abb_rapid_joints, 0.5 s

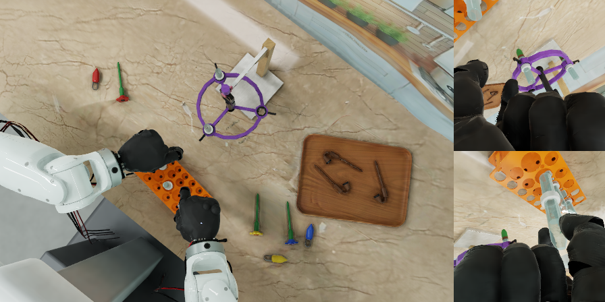R joints -60 -19 18 -135 -24 21 8, 287 -48 168, -20 57 -80, -97 -24 8, 14, tips -23 -120 186, -7 -146 194, -24 -119 109, -11 -114 98, 0 -120 88. L joints 58 -36 -21 -137 69 34 -45, 351 49 189, 10 -15 -98, 98 -16 12, 26, tips -41 135 200, -32 162 194, -32 128 106, -16 126 95, -5 130 83. Camera 352 -123 1292, 9 6 -99, 61 -79 0
T_ROB_R: MoveAbsJ [-59.6,-19.2,18.0,-135.4,-24.3,21.0,8.3], vmax, fine, tool0;
T_ROB_R: g_MoveTo 13.7;
T_ROB_R: Set_thumb [-22.9,-120.2,185.6];
T_ROB_R: Set_index [-6.8,-145.6,193.7];
T_ROB_R: Set_middle [-24.1,-119.1,108.5];
T_ROB_R: Set_ring [-11.2,-113.6,98.4];
T_ROB_R: Set_little [0.0,-120.3,88.3];
T_ROB_L: MoveAbsJ [57.8,-36.1,-21.1,-137.0,69.1,34.4,-45.0], vmax, fine, tool0;
T_ROB_L: g_MoveTo 25.5;
T_ROB_L: Set_thumb [-41.4,134.8,200.1];
T_ROB_L: Set_index [-32.3,161.8,193.7];
T_ROB_L: Set_middle [-32.1,128.1,105.6];
T_ROB_L: Set_ring [-15.8,126.1,95.0];
T_ROB_L: Set_little [-5.3,130.3,83.1];

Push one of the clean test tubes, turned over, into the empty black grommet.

T_ROB_R: MoveAbsJ [-60.6,-19.3,23.4,-124.0,-1.4,6.9,2.8], vmax, fine, tool0;
T_ROB_R: g_MoveTo 0.0;
T_ROB_L: MoveAbsJ [64.8,-36.3,-28.6,-136.4,57.9,38.7,-24.4], vmax, fine, tool0;
T_ROB_L: g_MoveTo 32.1;
T_ROB_L: Set_thumb [-43.6,132.8,200.6];
T_ROB_L: Set_index [-33.8,164.2,194.7];
